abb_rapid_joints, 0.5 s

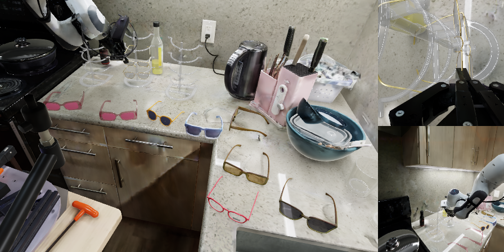R joints 14 51 -14 -91 -28 164 -63, 789 5 117, 44 -27 -86, -90 -19 -40, 1. Camera -165 -603 613, 75 22 -63, 32 -95 5
MoveAbsJ [13.8,50.9,-14.5,-90.6,-28.3,163.9,-63.4], vmax, fine, tool0;
g_MoveTo 1.4;

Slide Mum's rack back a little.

MoveAbsJ [14.0,50.7,-14.6,-91.0,-28.5,164.0,-63.1], vmax, fine, tool0;
g_MoveTo 20.2;
